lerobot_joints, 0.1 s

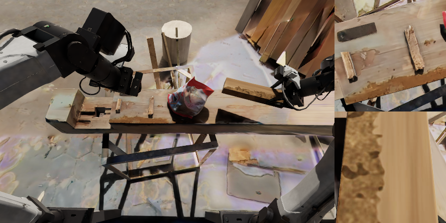R joints -29 129 109 -79 -39 -103, 407 -408 101, 21 61 -77, 94 -33 0, 56. L joints -30 100 94 -58 -7 -14, 375 106 198, 43 -11 -90, -26 -97 0, 97. Camera 53 -39 585, 50 2 -86, 2 -100 -1
{"right_j1.pos": -29.5, "right_j2.pos": 129.0, "right_j3.pos": 109.4, "right_j4.pos": -78.7, "right_j5.pos": -39.4, "right_j6.pos": -103.3, "right_grip.pos": 57, "left_j1.pos": -30.2, "left_j2.pos": 100.5, "left_j3.pos": 93.9, "left_j4.pos": -58.0, "left_j5.pos": -6.8, "left_j6.pos": -13.6, "left_grip.pos": 99}

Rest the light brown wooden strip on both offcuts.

{"right_j1.pos": -28.2, "right_j2.pos": 126.0, "right_j3.pos": 115.8, "right_j4.pos": -89.2, "right_j5.pos": -40.9, "right_j6.pos": -104.4, "right_grip.pos": 15, "left_j1.pos": -30.2, "left_j2.pos": 100.5, "left_j3.pos": 93.9, "left_j4.pos": -58.0, "left_j5.pos": -6.8, "left_j6.pos": -13.6, "left_grip.pos": 100}
